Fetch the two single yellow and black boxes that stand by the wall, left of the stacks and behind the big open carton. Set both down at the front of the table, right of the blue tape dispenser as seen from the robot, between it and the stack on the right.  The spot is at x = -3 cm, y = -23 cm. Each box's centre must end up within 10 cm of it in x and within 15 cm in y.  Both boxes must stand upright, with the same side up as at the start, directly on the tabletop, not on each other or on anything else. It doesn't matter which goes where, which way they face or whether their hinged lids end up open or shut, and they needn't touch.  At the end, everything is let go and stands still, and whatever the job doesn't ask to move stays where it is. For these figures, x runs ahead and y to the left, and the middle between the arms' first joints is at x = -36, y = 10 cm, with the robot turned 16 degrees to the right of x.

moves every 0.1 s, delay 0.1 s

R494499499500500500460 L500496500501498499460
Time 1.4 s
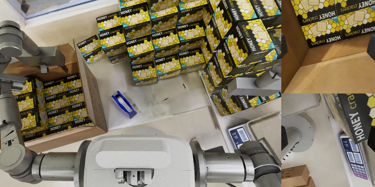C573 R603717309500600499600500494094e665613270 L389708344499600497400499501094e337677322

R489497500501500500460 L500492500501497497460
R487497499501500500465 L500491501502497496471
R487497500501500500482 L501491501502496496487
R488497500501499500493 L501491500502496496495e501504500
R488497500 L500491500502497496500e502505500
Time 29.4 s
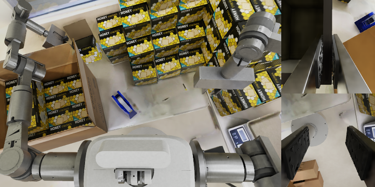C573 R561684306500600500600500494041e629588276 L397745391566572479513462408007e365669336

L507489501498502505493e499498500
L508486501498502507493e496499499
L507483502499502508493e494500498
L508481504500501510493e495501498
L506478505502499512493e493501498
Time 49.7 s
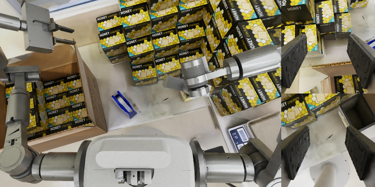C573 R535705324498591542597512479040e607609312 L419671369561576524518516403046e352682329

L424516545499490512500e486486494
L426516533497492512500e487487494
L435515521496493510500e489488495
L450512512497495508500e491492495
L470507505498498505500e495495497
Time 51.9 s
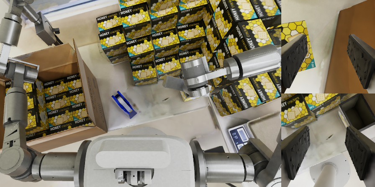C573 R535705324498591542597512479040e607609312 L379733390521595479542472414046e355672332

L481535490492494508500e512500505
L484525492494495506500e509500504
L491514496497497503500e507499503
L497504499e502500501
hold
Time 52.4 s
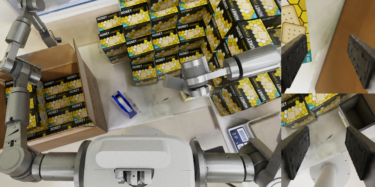C573 R535705324498591542597512479040e607609312 L371748386514594469553467422046e359672334

hold
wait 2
L501502499499500500500e504499502
L504507498498500498500e509499503
L507513496497500495500e514499505
L510518494497500494500e519498506
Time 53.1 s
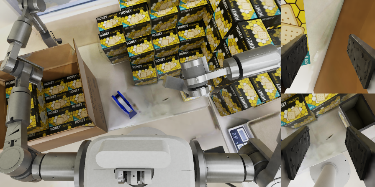C573 R535705324498591542597512479040e607609312 L372751385516593467552464423046e362672335

L510521493497499494500e522497507
L510520494498499493500e529498508
L507519494499497494500e531500507
L505518494501497495500e531500506
L502516494502497496500e532496506
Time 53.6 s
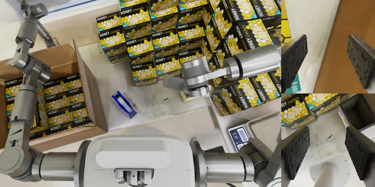C573 R535705324498591542597512479040e607609312 L376762382527590465549456425046e374671338

L500511496503496498500e528496504
L499507499504497499500e524495503
L497504498503497500500e518496502
L498502499e511498501
Le505499500
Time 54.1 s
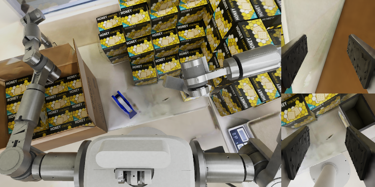C573 R535705324498591542597512479040e607609312 L375766380532590471552458426046e386669340

hold
hold
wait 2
L497501502503502500500e502499500
L486503508507507499500e497499500
L475505515511511499500e488501499
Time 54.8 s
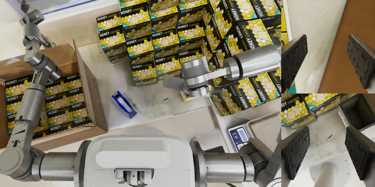C573 R535705324498591542597512479040e607609312 L374766381531591473549461422046e387669340

L468506518514514500500e486501499
L465505518514515501500e487500498
L469504515512513501500e487500498
L480502509507508501500e492499499
L493501503502503501500e498500500
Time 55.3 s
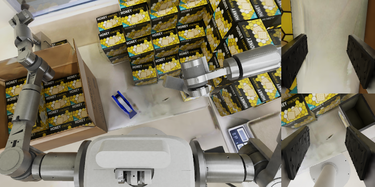C573 R535705324498591542597512479040e607609312 L360768390527595487526480406045e380669339

L497501502
L498500502
L498500502
L497501502
L497501502
L498500501
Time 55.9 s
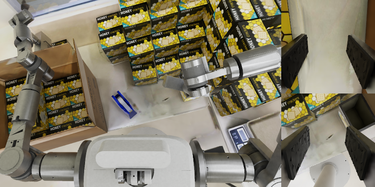C573 R535705324498591542597512479040e607609312 L360768390527595487524481405044e380669339

L498500501
L498501502
L498501502
L497500502
L498500502
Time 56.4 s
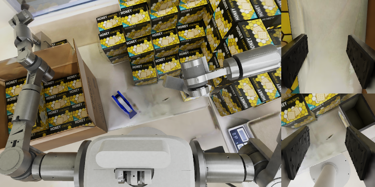C573 R535705324498591542597512479040e607609312 L360768390527595488524481405044e380669339

L498501501
L497501501
L497500502
L498500502
L498501502
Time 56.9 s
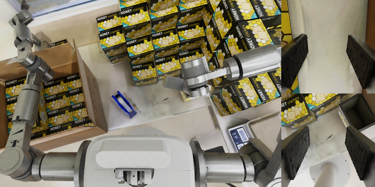C573 R535705324498591542597512479040e607609312 L360768390527595488524481405044e380669339

L497501502
L498500502e500500500
L499500502499500501500e496500499
L500501502498500501500e489502498
L501501502497501501500e485503497
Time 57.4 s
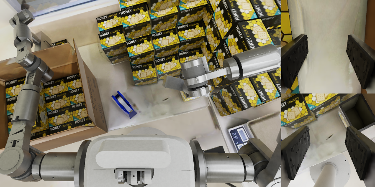C573 R535705324498591542597512479040e607609312 L360768390527595486524479405044e378670339

L501499503496502502500e480504496
L500498502497502504500e478504495
L498496502497502505500e479503495
L501493504498502505500e471507492
L495492501499503506500e471504491
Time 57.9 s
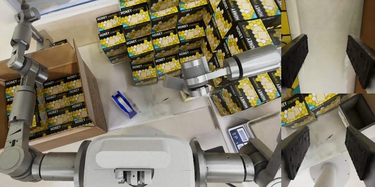C573 R535705324498591542597512479040e607609312 L359767390519596477525473407044e367672336

L495490501500502507500e465506488
L490488501501501507500e473505490
L492488502502500507500e481505492
L495488502503501506500e482503492
L495489502503501505500e486502493
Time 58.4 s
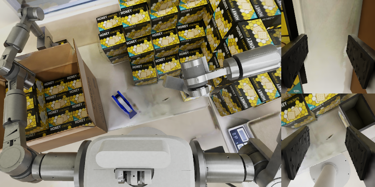C573 R535705324498591542597512479040e607609312 L358761390507597478525477406044e354674332

L496492501502500504500e491501496
L497495500e495501498
L498498500e498500499
hold
hold
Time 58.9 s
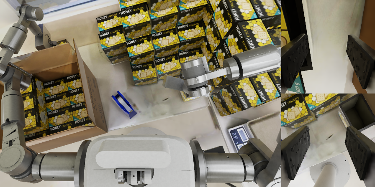C573 R535705324498591542597512479040e607609312 L357757391502598481525481405044e348674329

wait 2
L498497504502500503500e495500497
L495489510508500507500e483501491
L494482514512501508500e474501486
L495484511510502506500e481501489
L498493505505501502500e491500495
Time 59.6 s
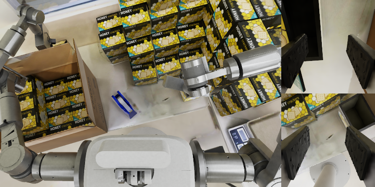C573 R535705324498591542597512479040e607609312 L355752395493600493526495404044e343674326

hold
hold
hold
hold
L498499503502499502500e498499499
L493498513508499506500e491499495
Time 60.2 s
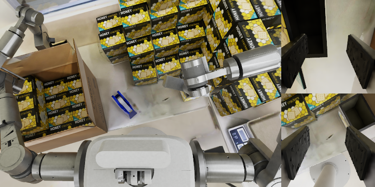C573 R535705324498591542597512479040e607609312 L355751397492600496526499403044e340674324

L491496522515499508500e484499490
L495493523518500508500e480498486
L503493518516502506500e482498487
L505496510510502502500e488499491
L501499503504500501500e494499496
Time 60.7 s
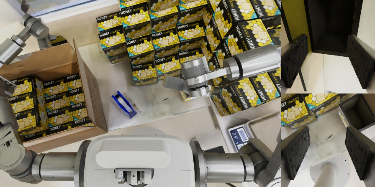C573 R535705324498591542597512479040e607609312 L353748406481596521525525407044e333673320

hold
hold
hold
hold
L500499500500500500540
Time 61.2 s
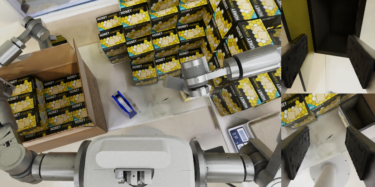C573 R535705324498591542597512479040e607609312 L353748407480595524525529408044e332673319

L500500500500500500540
L500500500500500500529
L500500500500500500509
hold
hold
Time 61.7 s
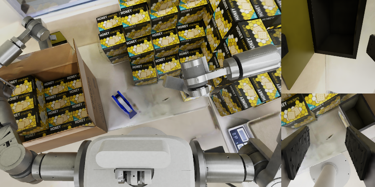C573 R535705324498591542597512479040e607609312 L353748407480595524525529408093e332673319

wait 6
L498501498499500499500e500500500
L494506494496499499500e501500501
L488511490492499499500e504499503
L485514485489498497500e506498504
L483516480487497495500e506498505
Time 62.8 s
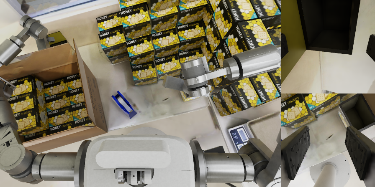C573 R535705324498591542597512479040e607609312 L349753403482597515527520406093e333673320

L485516475485497493500e508498506
L488515472484496491500e510497507
L492512472485496488500e510497507
L497509473487496485500e510497507
L503504476489496483500e510496507
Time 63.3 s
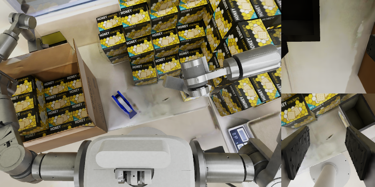C573 R535705324498591542597512479040e607609312 L342761389499599487532488406093e337672323

L508500479492496482500e511496507
L510496484495495482500e509496506
L513493490497496482500e511496507
L512492494500496484500e512497507
L512491498502496485500e506495504
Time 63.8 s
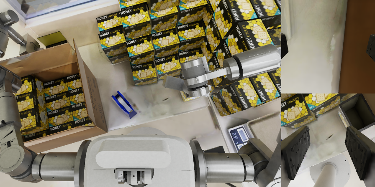C573 R535705324498591542597512479040e607609312 L347759380532592476530466411093e343671326

L509491500502497488500e511496506
L507493501502497492500e506498503
L506495501502499495500e502499501
L501498500e501499501
hold
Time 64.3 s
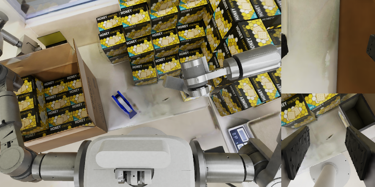C573 R535705324498591542597512479040e607609312 L351756379548585481529464411093e346669328

hold
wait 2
L499503505501500502500e506500503
L497511515504500506500e519501510
L496521522506500510500e534501516
L497528519505501513500e542502518
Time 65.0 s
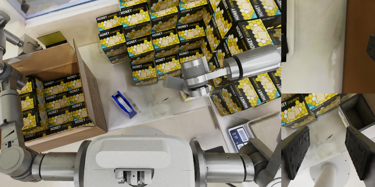C573 R535705324498591542597512479040e607609312 L349759384543589485531470410093e351669331

L499532507502504513500e544501516
L505528498500505510500e539500512
L506518495499504506500e527498507
L505507499e512499503
hold
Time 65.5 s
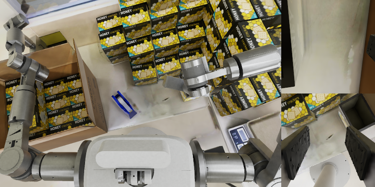C573 R535705324498591542597512479040e607609312 L350772386526595486529478407093e370670337

hold
hold
hold
L500500500500499501460
L500500499500499500460
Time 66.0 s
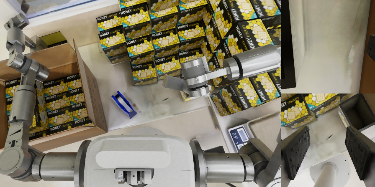C573 R535705324498591542597512479040e607609312 L350772386526596486529478407083e370670337

L500500499500500500460
L500500500500500500460
L501500500500500500460
L500500500500500500474
L499500500500500500487
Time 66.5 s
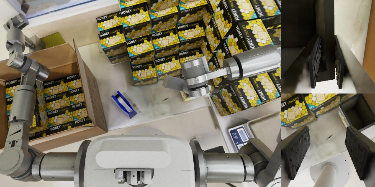C573 R535705324498591542597512479040e607609312 L349771387525596486530479407012e371669337

L501500500500500500490
L501500500500500500491
L501500500500500500491
hold
hold
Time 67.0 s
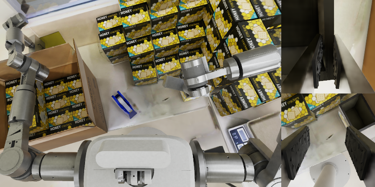C573 R535705324498591542597512479040e607609312 L349771387525596487531479407010e370669337

hold
hold
L498497498500500497491e490501497
L493488495502501489491e467501490
L486474491505501482491e445500481
L478462487507501480492e436497474
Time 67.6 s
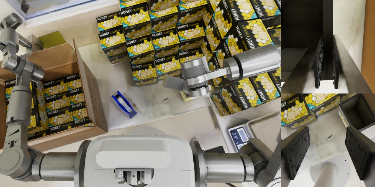C573 R535705324498591542597512479040e607609312 L349767385536592488526478406008e362669335

L475459487508502482493e441498471
L482470491506501489493e461500479
L491489495502500496493e487498493
L498497500
L498501499
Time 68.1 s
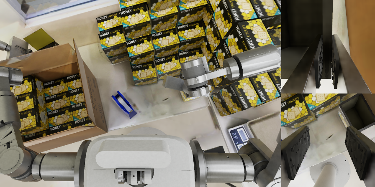C573 R535705324498591542597512479040e607609312 L340754380555583494520480404007e341669325

Le503497502
Le504497503
Le504497503
Le504497502
Le504498502
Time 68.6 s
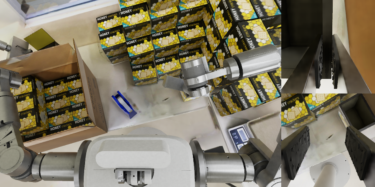C573 R535705324498591542597512479040e607609312 L341754380556583494520480404007e340669325

Le504498502
Le504498502
Le504498502
Le504498502
Le504498502
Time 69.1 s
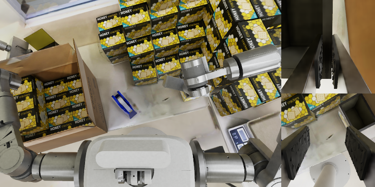C573 R535705324498591542597512479040e607609312 L340754380555583494519480404007e340669325

Le504498502
Le504498502
Le504498502
L504499500e506498504
L513497499497502500493e509499505
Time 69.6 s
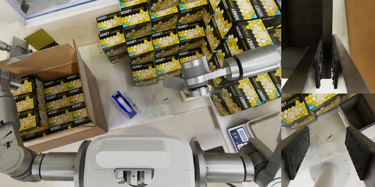C573 R535705324498591542597512479040e607609312 L340755379555583494520480404007e341669325

L524494498493504501493e506502504
L533491498491505501493e510503506
L539487497489506503493e512504507
L541484497489507505493e516504508
L539481499489506508493e519508509
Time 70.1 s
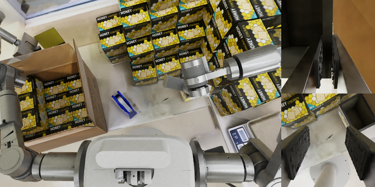C573 R535705324498591542597512479040e607609312 L356749378551583477514466407007e347669328

L536477502490505511493e523512510
L531475504493503514493e524514510
L529472507495500517493e522511508
L524471509498497517493e524504509
L521470511501494516493e522504507
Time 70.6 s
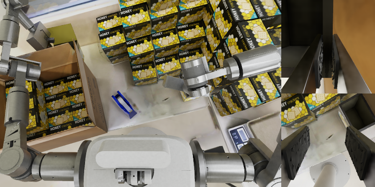C573 R535705324498591542597512479040e607609312 L373736380529589464521457412007e359672333

L517470511503492515493e521505506
L513471509504491514493e520504505
L511474508505490511493e518504504
L509479506505491508493e515503503
L506485504503493506493e511501502
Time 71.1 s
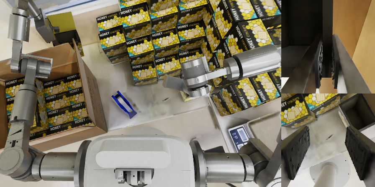C573 R535705324498591542597512479040e607609312 L382720386512596474544471415007e369674336

L503491502502495504493e507499502
L502496501e503500501
hold
hold
hold
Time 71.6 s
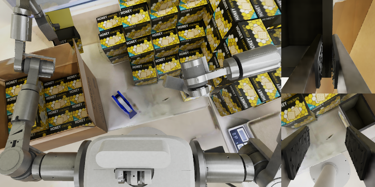C573 R535705324498591542597512479040e607609312 L383717386508597477550476417007e372674337

hold
L503498501501501500493e500499500
L512493505503501499493e501499500
L524486509507502498493e502498501
L537480510510504498493e502499501
L548475506512506497493e503499501
L557473499512508496493e504499501
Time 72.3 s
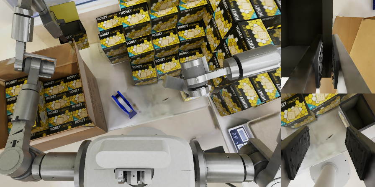C573 R535705324498591542597512479040e607609312 L393711389510599486547483414007e373673337

L564474488511510496493e505498502
L567476476510512496493e505499502
L567480464508514495493e505499502
L563486452506514496493e505499502
L554492444504514498493e505499501
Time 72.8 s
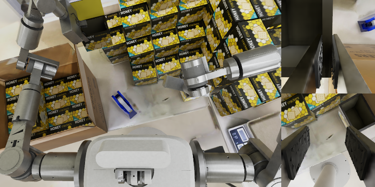C573 R535705324498591542597512479040e607609312 L430697377519598504526499404007e376672338

L543498439502515499493e505499501
L531502441500514500493e504499501
L521505448499511500493e504499501
L513505460499508501493e503500501
L506504477499505501493e502500500
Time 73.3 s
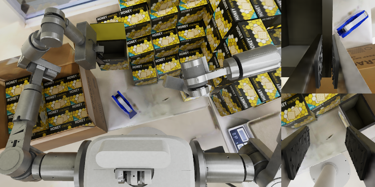C573 R535705324498591542597512479040e607609312 L448697348520598501503500400007e378672338

L502502492e500500500
hold
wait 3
Re499500500
R498499500500499499500e499500501
R494498501499497499500e497501501
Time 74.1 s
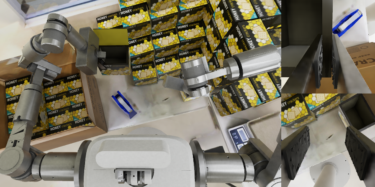C573 R535705325498591542597512479040e607609312 L450698344520598500500500400007e379672338

R491498502499494499500e498502502
R489498503499492499500e497502503
R486497503499491498500e495503503
R484496503499490498500e493503504
R482496503499488498500e493504504
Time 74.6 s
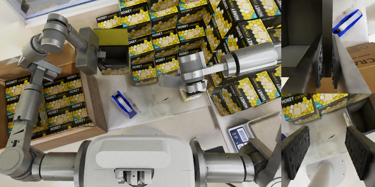C573 R529703326495591540599508492040e605610313 L450698344520598500500500400007e379672338

R481495504499487498500e492504504
R479495504499486497500e491504504
R477494505499485497500e490505505
R476494505499484498500e491506505
R475493505499483498500e491506505
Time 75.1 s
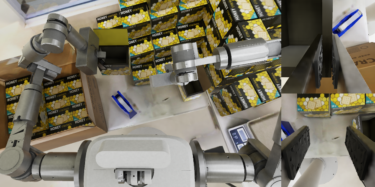C573 R519701329491592537599503516040e601612315 L450698344520598500500500400007e379672338

R475492505499482498500e490506505
R475492505500482498500e489506505
R474492506500482498500e488507505
R474492506500481498500e488507505
R474492506501481499500e489507505
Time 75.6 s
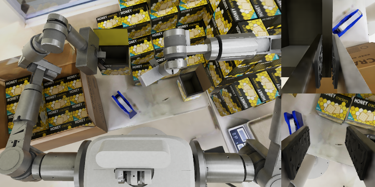C573 R504696332482593531585499553040e595616318 L450698343520598500500500400007e379672338

R474492506501481499500e489507505
R475491506501481499500e489507505
R476492506502481500500e490507504
R477492507502482500500e490507504
R478492506502483500500e489508504
